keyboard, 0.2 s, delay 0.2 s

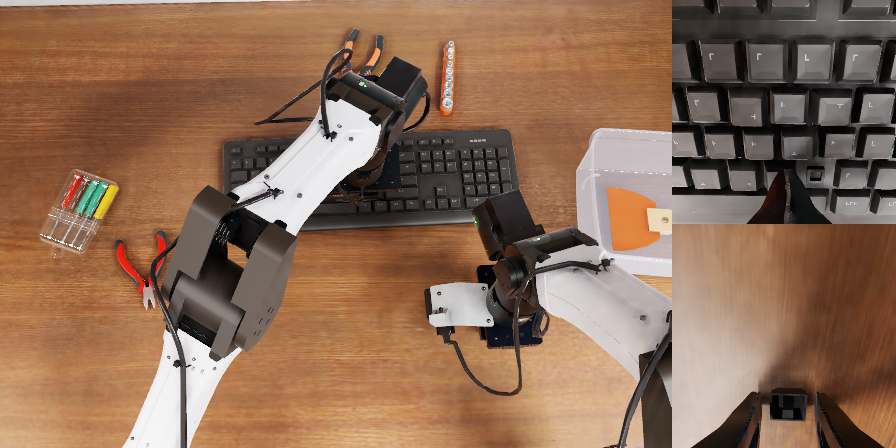R 216 881 203, 0 100 -2, -7 2 100, 27. L 36 865 385, -2 100 6, 100 2 5, 0. Camera 897, 1 93 36, 100 -1 0

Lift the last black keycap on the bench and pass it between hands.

R> x15 L> d2 r24 w4 i3 l2
